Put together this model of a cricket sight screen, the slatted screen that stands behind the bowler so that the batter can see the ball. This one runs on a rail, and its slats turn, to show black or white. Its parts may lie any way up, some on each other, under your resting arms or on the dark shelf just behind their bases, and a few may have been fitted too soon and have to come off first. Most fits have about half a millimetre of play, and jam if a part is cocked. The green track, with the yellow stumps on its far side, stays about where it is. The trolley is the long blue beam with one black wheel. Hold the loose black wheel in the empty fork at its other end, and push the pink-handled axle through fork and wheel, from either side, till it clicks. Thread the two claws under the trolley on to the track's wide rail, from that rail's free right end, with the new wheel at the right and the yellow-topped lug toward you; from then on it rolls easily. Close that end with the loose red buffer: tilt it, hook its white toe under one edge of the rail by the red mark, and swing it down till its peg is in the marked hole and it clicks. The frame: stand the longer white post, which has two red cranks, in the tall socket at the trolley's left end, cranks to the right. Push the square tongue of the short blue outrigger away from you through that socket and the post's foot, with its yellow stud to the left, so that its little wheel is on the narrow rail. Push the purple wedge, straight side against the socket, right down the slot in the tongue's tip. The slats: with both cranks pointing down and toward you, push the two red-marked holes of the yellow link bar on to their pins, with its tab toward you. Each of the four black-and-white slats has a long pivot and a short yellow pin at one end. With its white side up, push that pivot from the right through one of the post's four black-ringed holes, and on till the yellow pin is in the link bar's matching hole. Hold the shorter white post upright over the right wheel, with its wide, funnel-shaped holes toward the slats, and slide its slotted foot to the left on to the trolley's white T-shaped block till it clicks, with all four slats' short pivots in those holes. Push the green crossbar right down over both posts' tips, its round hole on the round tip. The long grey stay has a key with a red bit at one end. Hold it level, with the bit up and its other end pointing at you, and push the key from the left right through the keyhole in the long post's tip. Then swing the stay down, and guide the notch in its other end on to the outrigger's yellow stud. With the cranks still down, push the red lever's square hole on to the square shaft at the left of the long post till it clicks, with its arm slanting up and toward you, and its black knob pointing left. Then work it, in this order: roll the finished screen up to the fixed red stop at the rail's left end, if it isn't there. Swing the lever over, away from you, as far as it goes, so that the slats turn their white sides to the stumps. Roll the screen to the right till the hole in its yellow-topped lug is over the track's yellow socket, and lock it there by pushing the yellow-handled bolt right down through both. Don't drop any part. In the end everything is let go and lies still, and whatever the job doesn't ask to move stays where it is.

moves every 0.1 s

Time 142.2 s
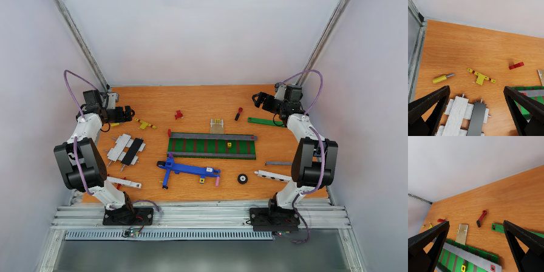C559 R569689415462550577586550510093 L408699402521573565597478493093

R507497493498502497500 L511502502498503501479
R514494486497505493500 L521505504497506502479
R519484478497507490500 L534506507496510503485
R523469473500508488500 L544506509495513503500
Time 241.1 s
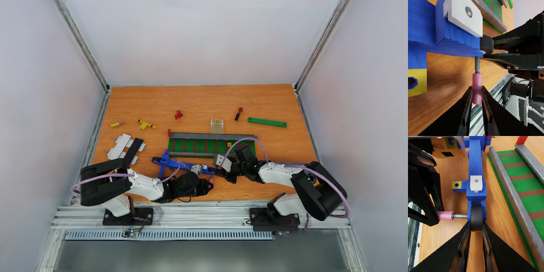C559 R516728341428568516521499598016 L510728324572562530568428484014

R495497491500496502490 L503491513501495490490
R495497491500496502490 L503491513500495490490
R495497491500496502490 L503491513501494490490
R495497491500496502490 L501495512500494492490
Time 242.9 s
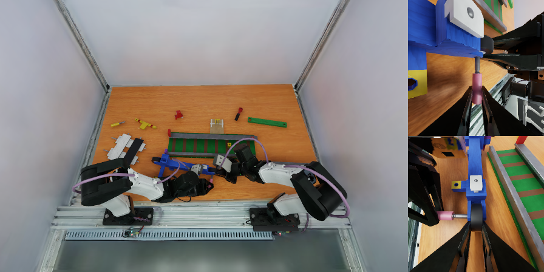C559 R516729341428568516521499598016 L510728324572563530568429485014

R494496491499496503490 L497499511504494509490
R494496491500496503490 L497499511505494509490
R494496491499496503490 L497499511505494509490
R494496491500496503490 L496499511505495509490
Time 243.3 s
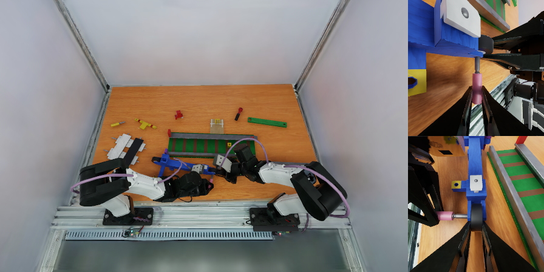C559 R516729341428568516521499598016 L510728324568566531572433484014

R494496491500496503490 L496499511505495509490
R494496491500496503490 L496499511505495509490
R494496491499496503490 L496499511505495510490
R494496491499496503490 L496499511505495510490
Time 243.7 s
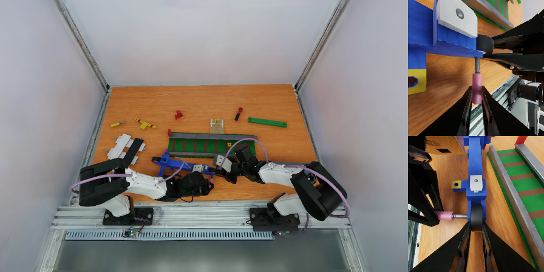C559 R516729341428568516521499598016 L510729324564570531576437484014

R494496491499496503490 L496499511506495510490
R494496491499496503490 L496499511506495510490
R494496491499496503490 L496499511506495510490
R494496491499496503490 L496498511506495510490
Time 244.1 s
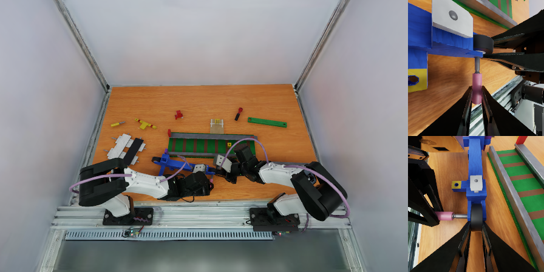C559 R516729341428568516521499598016 L510728324559574532580443483014

R494496491499496503490 L499497511506496508490
R494496491499496502490 L501496511506496506490
R494497491499496502490 L503495511506496504490
R494497491499496502490 L503495511506496502490
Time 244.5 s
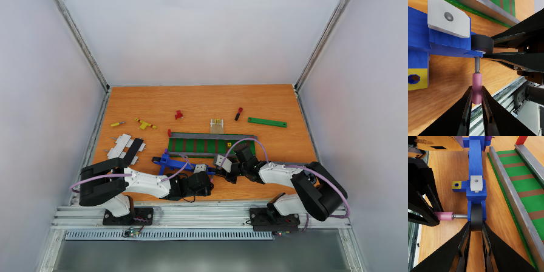C559 R516728341428568516521499598016 L510728324556576533583446483014

R494497491499496502490 L503495511506496501490
R494497491499496502490 L503494511506496501490
R494497491499496502490 L503495511506496501490
R494497491499496502490 L503495511505496501490
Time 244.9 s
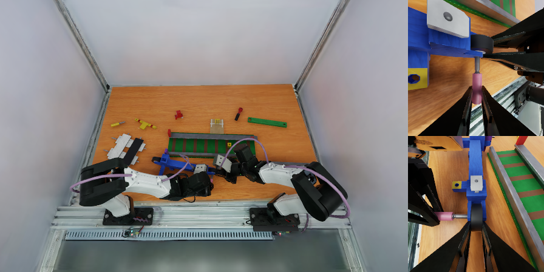C559 R516728341428568516521499598016 L510728324555576533583447483013

R495497491499496502490 L503495511505496501490
R495497491499496502490 L503494511505496501490
R494497491499496502490 L503494511505496500490
R494497491499496502490 L503495511505496500490
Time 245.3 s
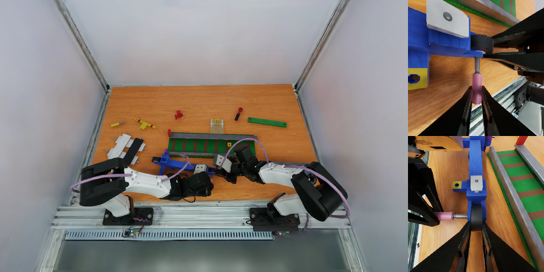C559 R516728341428568516521499598016 L510728324555576533583447483013

R495497492499496502490 L503495511505496500490
R495497491499496502490 L503494511505496500490
R495497491499496502490 L503494511505496500490
R495497491499496502490 L503494511505496500490
R495497491499496502490 L503494512505496498490
R495497491499496502490 L503494513504496497490
R495497491499496502490 L503494513504496495490
R495497491499496502490 L503493513504496493490
R495497491499496502490 L503494513503496491490
R494497491499496502490 L503493513503496490490
R494496492499496503490 L503492513502496489490
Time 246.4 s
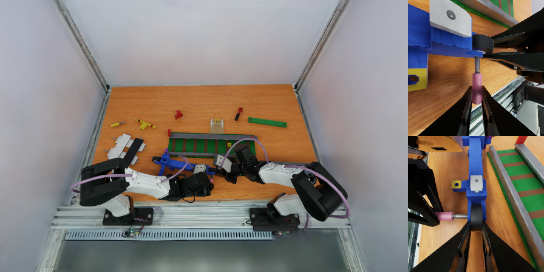C559 R516729340429568517521499598016 L510729324558574533581444483014

R494496492499496503490 L502492513502496489490
R494496491499496503490 L502491513502495489490
R493496492499496503490 L502491512502495490490
R494496491499496503490 L501493513502495491490
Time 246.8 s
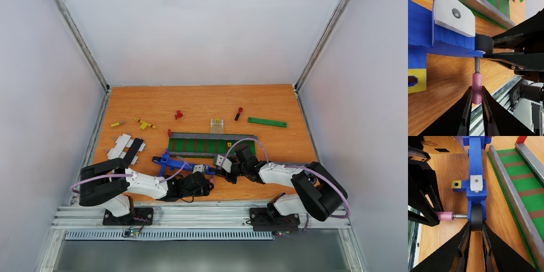C559 R516729341429568517521499598016 L510729324562571532578440483014

R494496492499496503490 L499495513501495492490
R493496492499496503490 L499494512501494493490
R493496491499496503490 L499494512502494495490
R493496491499495503490 L499494512502494496490
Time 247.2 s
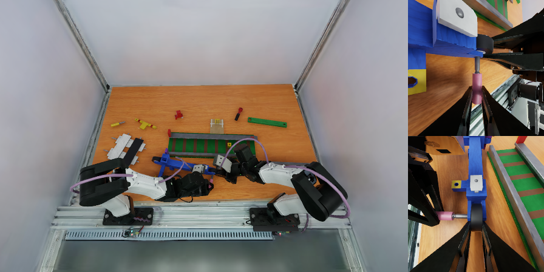C559 R516729341429568517522499598016 L510729324565569531575437483014

R493496491499495503490 L499495512502494496490
R493496491499496503490 L499495512502494496490
R493496492499496503490 L499494513502494496490
R494496491499496503490 L499494513502494497490
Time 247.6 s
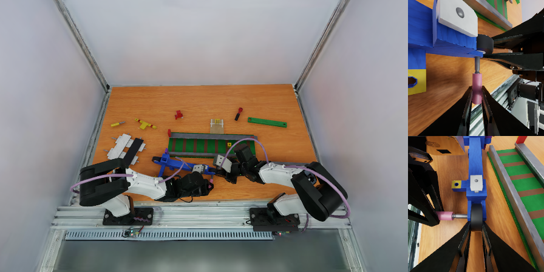C559 R516729341429568517522499598016 L510729324566569531575436483014

R494496492499496503490 L499495512502494497490
R493496492499495503490 L499495512502494497490
R493496491499495503490 L499494513502494497490
R493496491499496503490 L499495513502494497490
R494496491499496503490 L499494512502494497490
R494496492499496503490 L499495513502494497490
R494496490499496503490 L500494514502494496490
R494496489499496503490 L501494515502494496490
R495496489499495503490 L504492516502494494490
R495496489499495503490 L506490517502494492490
R494496489499495503490 L505489517502494489490
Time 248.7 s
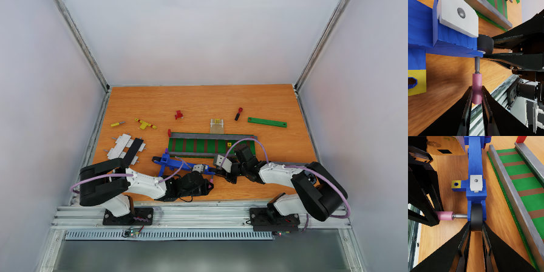C559 R516729341429568517522499598016 L510729324567568530574435483014

R494496489499495503490 L505489517502494486490
R494495489499495503490 L505489517501494485490
R494495489499495503490 L505489517501493484490
R494495488499495503490 L505489517500493485490
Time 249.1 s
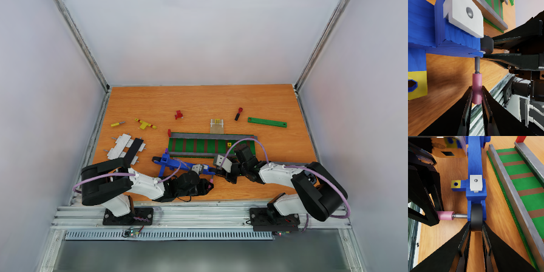C559 R516729341429568517522499598016 L510729324573563529568429483014

R494495488499495504490 L504489516500493485490
R493495488499495504490 L500494516500492488490
R493495488499495504490 L497499516500492491490
R493495489499495504490 L496501515500492496490
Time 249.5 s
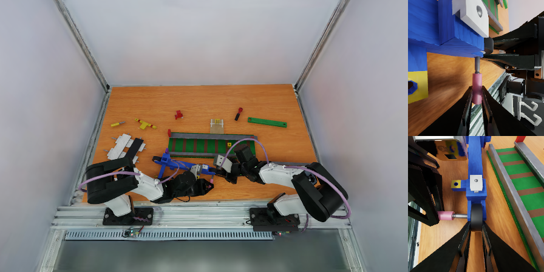C559 R517729341429569517522499597016 L510729324578556528562423484014

R493495489499495504490 L495503514500492501490
R493495489499495504490 L494502514501491505490
R493495489499495504490 L494502514501491507490
R493495489499495504490 L494502515502491510490
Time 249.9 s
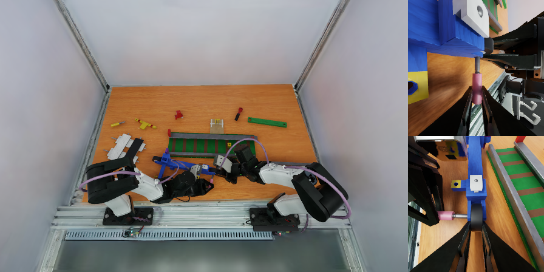C559 R517729341429568517522498597016 L510729324578557527562423484014

R493495489499495504490 L494502515503491512490
R493496489499495504490 L494503515504491514490
R493496489499495504490 L494503515505492515490
R493496489499494504490 L493503515506492515490
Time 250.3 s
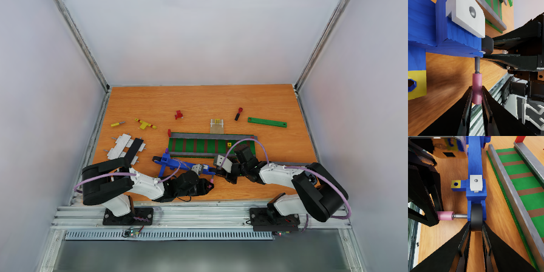C559 R517729341429568518523498597016 L510729324573563528568428484014

R493495489499494504490 L493503515506492515490
R492495489499494504490 L493502515507492516490
R493495489499495504490 L492502515507493516490
R493495489499495504490 L492501515507493516490
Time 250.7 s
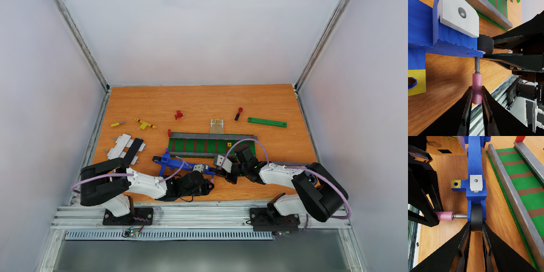C559 R517729341429568518523498597016 L511729324565569530575436483014

R493495489499495504490 L492501515507493516490
R492495489499494504490 L496497515508493514490
R492495489499494504490 L499495515508494511490
R493495489499494504490 L502494515508494508490
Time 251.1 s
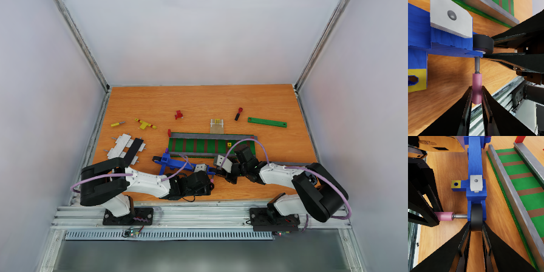C559 R517729341429568518522498597016 L510729324558575531582445483014

R493496489499494504490 L503493516507495502490
R493496489498495504490 L505491517506495498490
R493496489498495504490 L505491517505495493490
R493496489498495504490 L505491517505495490490
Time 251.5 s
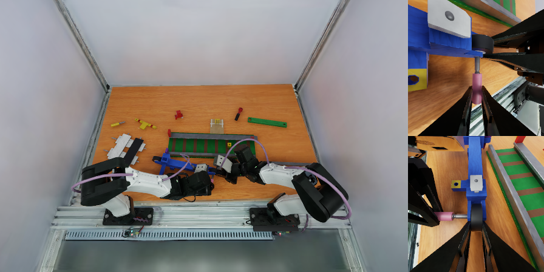C559 R517729341429568518523498597016 L510729324557576532582446483013

R493496489499494504490 L504491517504495487490
R492495489499494504490 L504490517503495485490
R492495489499494504490 L501492517502494487490
R492495489499494504490 L499493517502494489490
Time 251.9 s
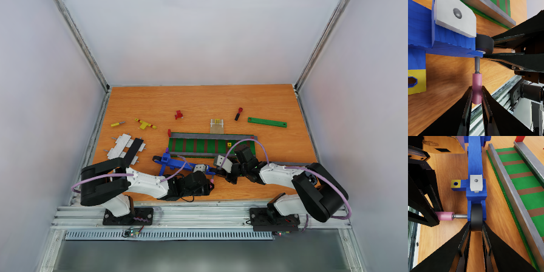C559 R517729340429569518523498597016 L511729324563571530577439482014

R492495489499494504490 L498495516502493491490
R492495489498494504490 L498495516503493493490
R492495489498494504490 L498495517503493495490
R492495489499494504490 L498495517503492496490
